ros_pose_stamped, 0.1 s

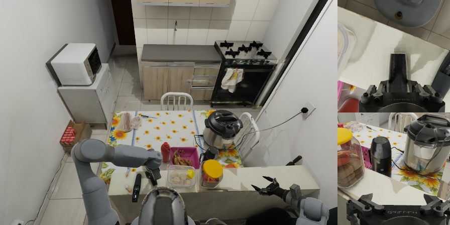R 295 -586 301, 71 38 -60, 48 -88 2, 102. L 374 69 189, 9 4 -99, -37 93 0, 41. Camera -101 3 1313, 70 -4 -72, -3 -100 3
right_pose: {position: {x: 0.2954, y: -0.5860, z: 0.3007}, orientation: {x: -0.864, y: -0.227, z: -0.437, w: 0.105}}
right_gripper: {position: 0.1018}
left_pose: {position: {x: 0.3742, y: 0.0687, z: 0.1893}, orientation: {x: -0.191, y: 0.980, z: 0.012, w: 0.049}}
left_gripper: {position: 0.0409}

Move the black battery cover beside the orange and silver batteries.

left_pose: {position: {x: 0.3601, y: 0.0919, z: 0.2211}, orientation: {x: -0.158, y: 0.986, z: 0.011, w: 0.048}}
left_gripper: {position: 0.0235}
